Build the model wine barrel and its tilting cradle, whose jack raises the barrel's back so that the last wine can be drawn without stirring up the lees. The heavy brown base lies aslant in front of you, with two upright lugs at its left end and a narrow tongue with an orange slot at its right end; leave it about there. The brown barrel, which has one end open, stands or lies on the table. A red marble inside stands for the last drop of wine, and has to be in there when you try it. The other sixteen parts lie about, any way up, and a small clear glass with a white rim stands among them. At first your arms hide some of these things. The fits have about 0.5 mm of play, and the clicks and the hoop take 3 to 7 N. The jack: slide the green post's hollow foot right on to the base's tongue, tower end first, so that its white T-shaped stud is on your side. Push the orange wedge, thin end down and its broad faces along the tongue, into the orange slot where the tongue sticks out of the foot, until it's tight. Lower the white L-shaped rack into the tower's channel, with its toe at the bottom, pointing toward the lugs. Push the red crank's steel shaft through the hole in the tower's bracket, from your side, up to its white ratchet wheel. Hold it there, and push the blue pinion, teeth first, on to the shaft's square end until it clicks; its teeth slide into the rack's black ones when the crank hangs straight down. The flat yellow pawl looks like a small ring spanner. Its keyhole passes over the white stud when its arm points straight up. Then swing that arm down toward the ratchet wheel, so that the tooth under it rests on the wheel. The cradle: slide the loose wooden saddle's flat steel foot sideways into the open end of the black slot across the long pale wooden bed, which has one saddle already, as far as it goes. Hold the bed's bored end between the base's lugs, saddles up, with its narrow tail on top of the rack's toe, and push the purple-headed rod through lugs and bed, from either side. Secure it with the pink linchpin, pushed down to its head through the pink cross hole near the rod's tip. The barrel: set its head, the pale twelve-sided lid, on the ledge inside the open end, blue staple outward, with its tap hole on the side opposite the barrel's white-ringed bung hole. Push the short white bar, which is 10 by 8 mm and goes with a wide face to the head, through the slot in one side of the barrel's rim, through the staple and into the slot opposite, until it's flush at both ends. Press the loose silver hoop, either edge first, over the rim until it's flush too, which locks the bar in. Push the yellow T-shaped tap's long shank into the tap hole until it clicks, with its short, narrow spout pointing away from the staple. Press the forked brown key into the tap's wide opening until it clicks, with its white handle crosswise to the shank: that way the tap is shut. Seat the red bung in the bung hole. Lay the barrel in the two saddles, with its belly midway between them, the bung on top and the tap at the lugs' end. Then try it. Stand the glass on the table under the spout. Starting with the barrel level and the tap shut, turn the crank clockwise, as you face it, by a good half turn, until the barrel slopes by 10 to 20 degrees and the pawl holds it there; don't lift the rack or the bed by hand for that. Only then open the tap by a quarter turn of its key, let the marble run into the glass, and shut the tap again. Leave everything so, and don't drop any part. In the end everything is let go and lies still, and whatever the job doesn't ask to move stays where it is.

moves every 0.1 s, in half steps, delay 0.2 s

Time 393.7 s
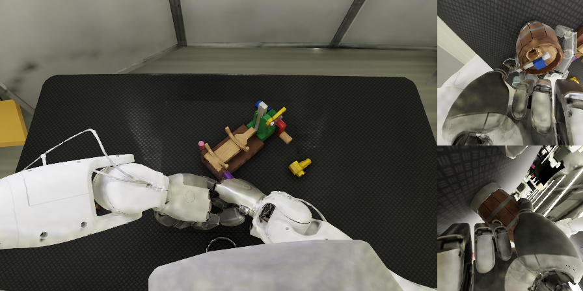C565 R489681291416550480523500403082e598647227 L490666280502600501596498527015e407573249

L503502494e506490503
L503500494e506490505
L503500494
L503500494
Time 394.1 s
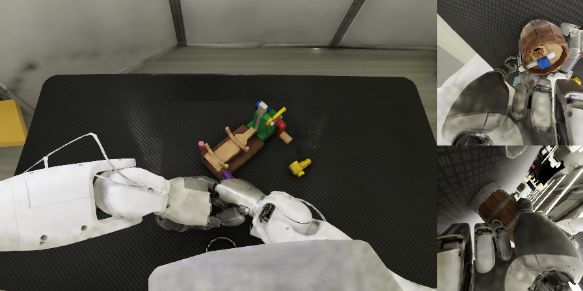C565 R489681291416550480523500403082e598647227 L491667279501600501596499528015e408573249

L503502494500500500483
L501504494500500500483
L501504494
L503504494
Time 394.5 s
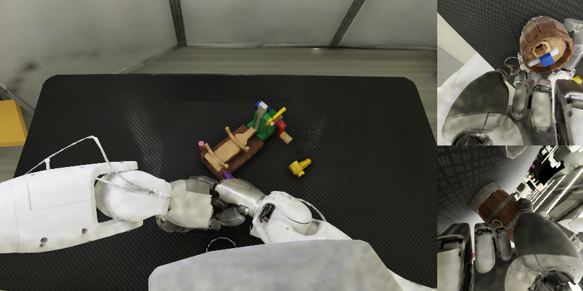C565 R489681291416550480523500403082e598647227 L491667277501600501596498527001e408572249

L503504492
L503504494
L504502498
L506500501
